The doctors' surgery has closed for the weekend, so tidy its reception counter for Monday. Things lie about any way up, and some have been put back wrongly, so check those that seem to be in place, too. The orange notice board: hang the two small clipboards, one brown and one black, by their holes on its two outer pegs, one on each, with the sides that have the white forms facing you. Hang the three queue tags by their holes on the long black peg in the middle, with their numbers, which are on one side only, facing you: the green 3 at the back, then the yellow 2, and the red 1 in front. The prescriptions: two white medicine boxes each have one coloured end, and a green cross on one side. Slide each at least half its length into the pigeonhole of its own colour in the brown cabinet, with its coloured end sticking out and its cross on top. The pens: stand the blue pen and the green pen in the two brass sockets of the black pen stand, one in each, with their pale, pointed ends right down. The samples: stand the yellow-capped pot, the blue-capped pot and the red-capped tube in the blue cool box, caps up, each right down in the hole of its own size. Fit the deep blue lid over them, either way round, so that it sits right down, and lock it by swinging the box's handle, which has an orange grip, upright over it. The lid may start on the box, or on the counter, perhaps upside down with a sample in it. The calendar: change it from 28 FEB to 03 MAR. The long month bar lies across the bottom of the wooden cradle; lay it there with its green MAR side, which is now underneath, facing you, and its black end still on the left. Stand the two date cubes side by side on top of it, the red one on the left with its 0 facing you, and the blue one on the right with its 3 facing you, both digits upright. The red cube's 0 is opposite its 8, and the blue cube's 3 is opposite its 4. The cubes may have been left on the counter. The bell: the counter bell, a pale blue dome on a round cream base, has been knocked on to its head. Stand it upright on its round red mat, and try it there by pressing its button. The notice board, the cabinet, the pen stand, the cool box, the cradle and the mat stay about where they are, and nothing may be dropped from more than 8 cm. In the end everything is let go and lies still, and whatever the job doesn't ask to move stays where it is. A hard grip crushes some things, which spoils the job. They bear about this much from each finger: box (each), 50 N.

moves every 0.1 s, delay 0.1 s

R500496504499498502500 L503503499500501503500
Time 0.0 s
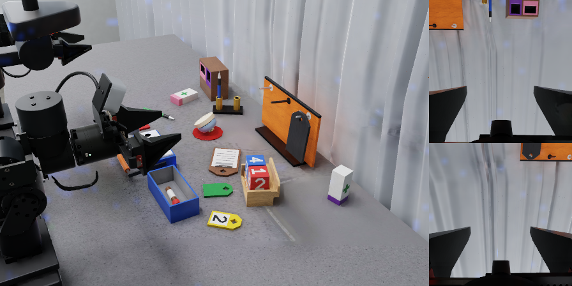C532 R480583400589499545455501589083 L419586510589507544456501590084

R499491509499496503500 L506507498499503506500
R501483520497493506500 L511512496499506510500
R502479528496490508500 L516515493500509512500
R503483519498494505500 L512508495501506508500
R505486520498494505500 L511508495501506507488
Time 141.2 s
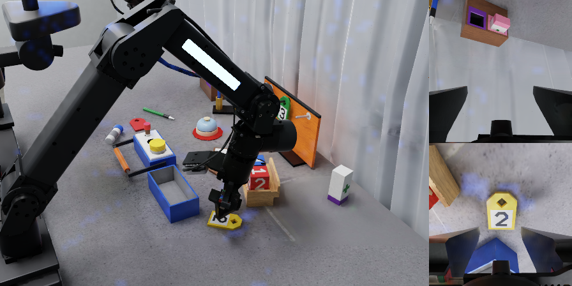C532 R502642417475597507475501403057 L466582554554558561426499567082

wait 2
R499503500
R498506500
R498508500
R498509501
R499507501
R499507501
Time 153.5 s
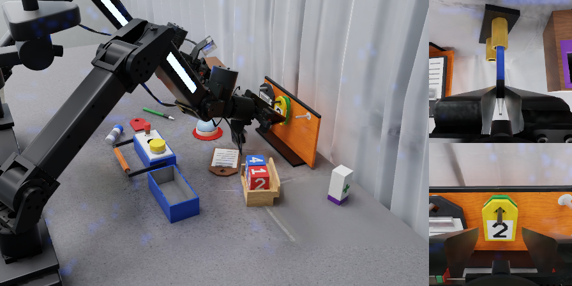C532 R540624489586534539541501409060 L504626541585549518480499598010

L499503501
L499502501
L499502501
R498500499 L499502500
R497499499 L499502500
R490495496 L500499500
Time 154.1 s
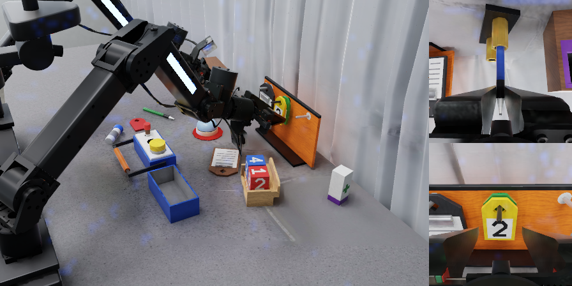C532 R539625489586534539541500409060 L504626541585550517480499598010

R483490493501499500500 L500497500
R475485490505495499500 L500491500
R470484488508491499500 L500486500
R479487493507492499500 L500486500
R478487494508490498482 L501479501
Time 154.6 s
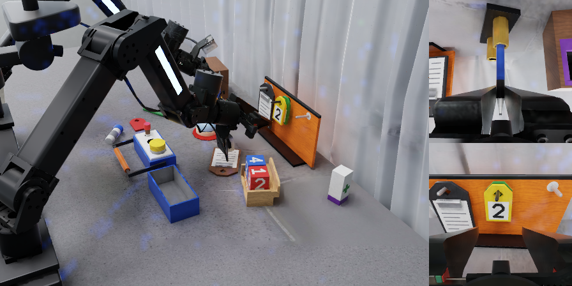C532 R529624483583534544546503411060 L504625541584551518480500598010

R471488491509487498482 L501474501
R474489491509487499489 L501475501
R474486492510486498481 L501479502
R471485489511485498482 L501484501
R473487491509487498490 L501485501
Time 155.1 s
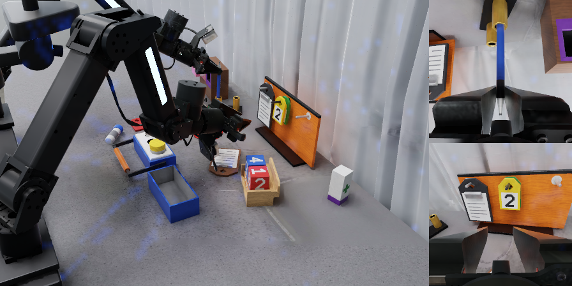C532 R516622478573527562562512422031 L504618541584552518479499598010

R472486492510486498500 L502484499
R469486490511485498500 L502484497500501499491
R477488493509488498500 L502486497
R487488499507492499500 L504487483498503501491
R493490502505494499500 L506488469496505503491
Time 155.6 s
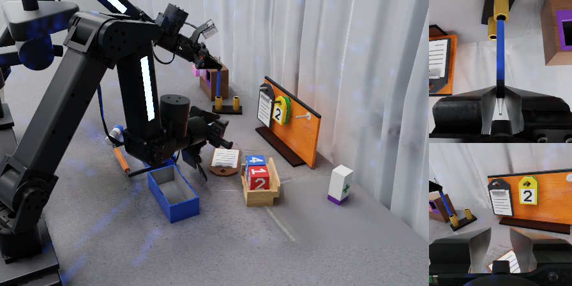C532 R504619473560518578576519438026 L504615540583553517480500598010

R495494502503495500500 L506488471496504503491
R498495503502497500500 L506491472496504503491
R500497503 L505495469496504505491
R502498504 L505496464495504506491
R501499503 L505494472496504503491
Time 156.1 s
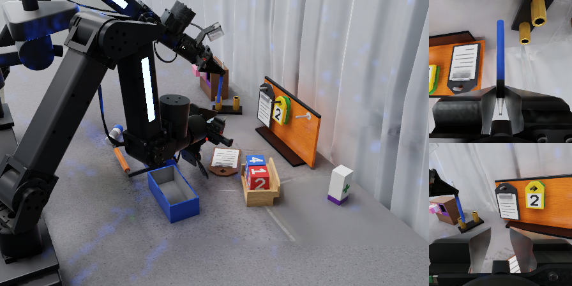C532 R503617474556515581579520442026 L506614525579561508486505599010

L504494473496504503491
L505495470496504504491
L506495463495504505491
L505496470496504503491
L503499473496503504491
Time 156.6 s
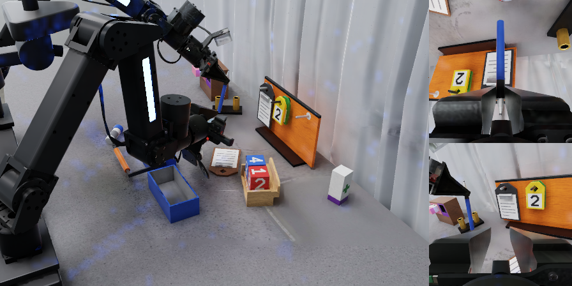C532 R503618475556515582579520442026 L508613509574568498493510599010

L504500471495504505491
L505499464494505506491
L504499470495504504490
L503499474496503504491
L503499476496503504491
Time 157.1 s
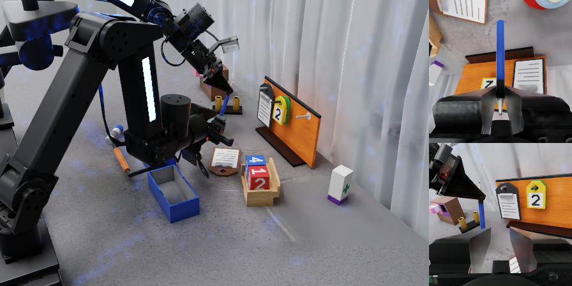C532 R503617475556515582579520442026 L509614495567573490498516599010

L503498478496503504491
L503499479496503503491
L502499483497502502491
L502498487498502501491
L503497489498502501491
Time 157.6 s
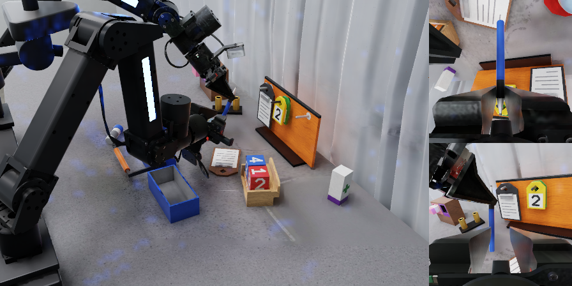C532 R503617475556515582579520442026 L510615487562577485500520598010

L503497490
L502497490498501501491
L502497490498502501491
L502497491
L501498493
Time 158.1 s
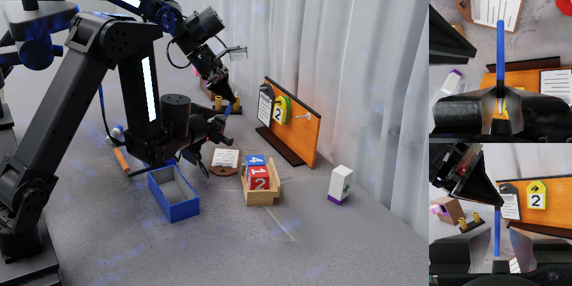C532 R503617475556515582579520442026 L511615483560578483501521598010

L501497495
L502497498
L502497499
L502497499
L502497499
L502497499
L502497499
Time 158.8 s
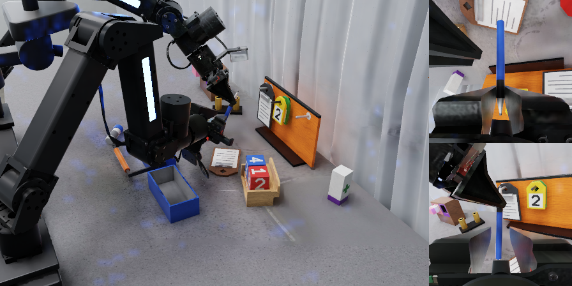C532 R503617475556515582579520442026 L511615482559578482501522598010

L501498500
hold
hold
hold
hold
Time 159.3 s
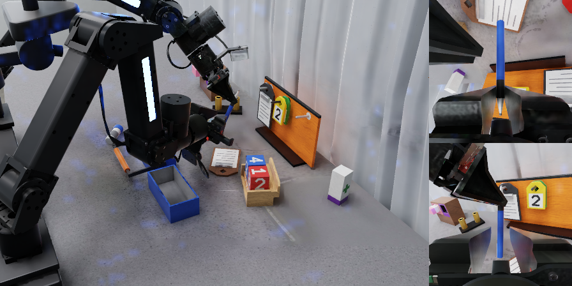C532 R503617475556515582579520442026 L511614481560578481502522598010

R505501508
R511502515
R511505515500500501500
R507508511
R503507507
R502505505
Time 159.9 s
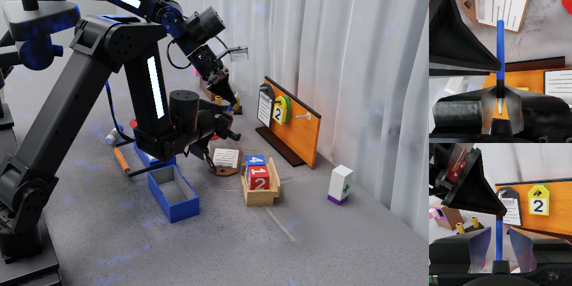C532 R507617480556514582579521443026 L511615482560578481502522598010

R501504502500501501474
R500504501500501501474
R499504500500500500487
R499504500500500500491
R499504500500500500491
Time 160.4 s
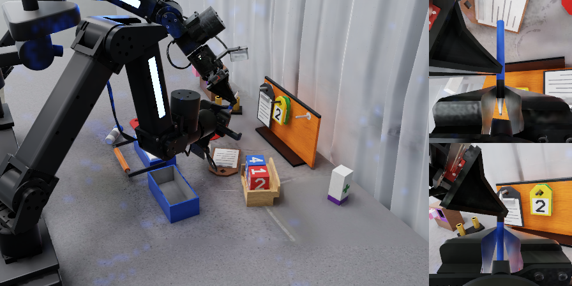C532 R507617481555514582579521443009 L511615482560578481502522598010

R500504499499501501491
R500503500 L500499499499500500514
R499503500 L501499499499500500512
R499503500 L501499499499500500510
hold
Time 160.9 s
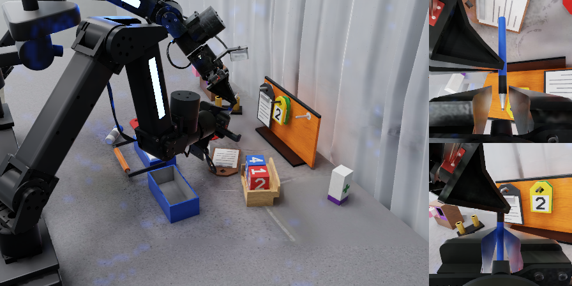C532 R507619481555515582579522443009 L511614481560578481502523597020

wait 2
L497498501
R500499501501500501491 L494495502
R500499505503501506491 L486485508501501501500
R500499509504502511491 L479478513502503501500
R500499512505502514491 L475477519504505502500
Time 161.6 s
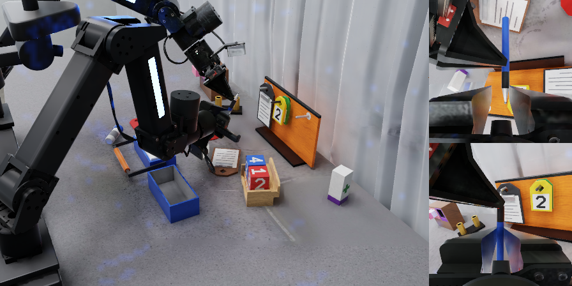C532 R507619482555516582577526442009 L508610482559578480502523597021

R500499511505502515491 L474480523506506503500
R500499510505502515491 L473484523506508504500
R500500506503502510491 L482491514504506503500
R500499507503502509491 L481494514504507503500
R500499508503502511491 L476495519505508503500
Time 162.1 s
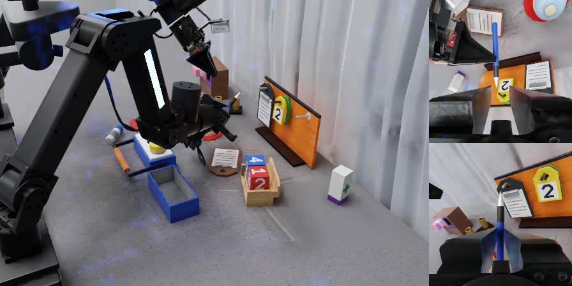C532 R507619487554521581569544442009 L499601492556581482508517598021

R500498511505502513491 L471492523506509503500
R500499507503502509491 L480495518504506502500
R500500507503502510491 L480505516503507502512
R500500508504502512491 L476513517503509502512
R500497511505502514491 L473515522504510502507
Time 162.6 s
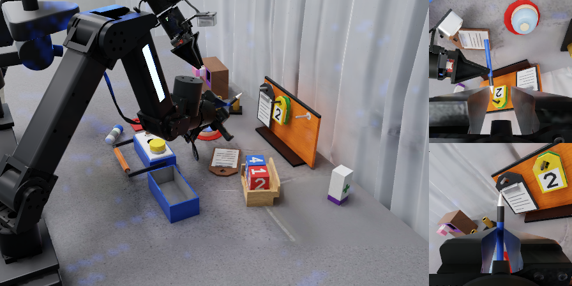C532 R506619490553526581559557443009 L489600501551584481518511598029

R499498507503501509491 L483508517503507500500
R499499507503501509491 L485512512502507500500
R500499508504502511491 L482519512501508500500
R500498511505502513491 L479524517502508500500
R499500508503502510491 L485517515502506499500
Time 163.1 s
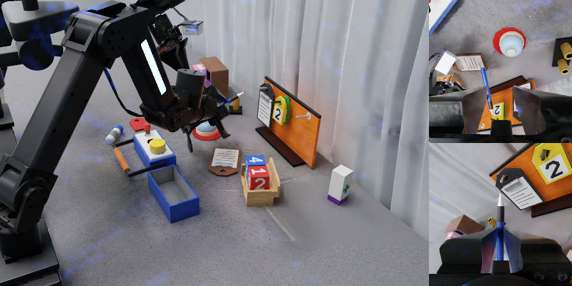C532 R507618494551529581547569445009 L479608510547586479527508596032

R499501507503501510491 L487515513502507498500
R499501508503501512491 L484519514501508498500
R499500510504502514491 L479524517501508499500
R498501508503501511491 L485518514501506499500
R497502508503501511491 L486519511501507500500
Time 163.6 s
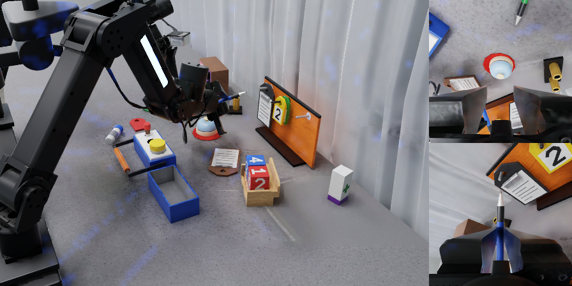C532 R507618497549533580533579448009 L470616519546586478534505594032

R498502509504501512491 L483522513501508499500
R498502511505501514491 L478528516501508500500
R497503508503500511491 L484520513501506500500
R497502508503500511491 L485519511500507500500
R497502510503501512491 L483522512500508499500
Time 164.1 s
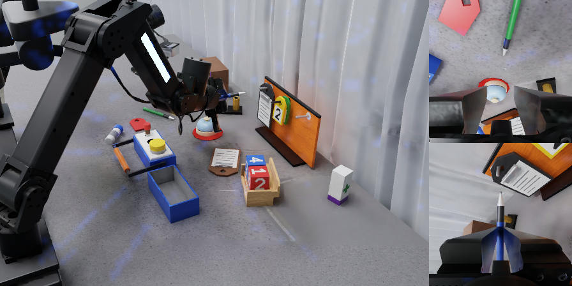C532 R506618501546536581518586452009 L463626527544587477542503591032

R497501511504501514491 L477527516500508500500
R497502508503501511491 L483520512501506500500
R497503508503501511491 L485519510500507499500
R497503510504501513491 L482522512500508499500
R497502512505501515491 L478526514500508500500
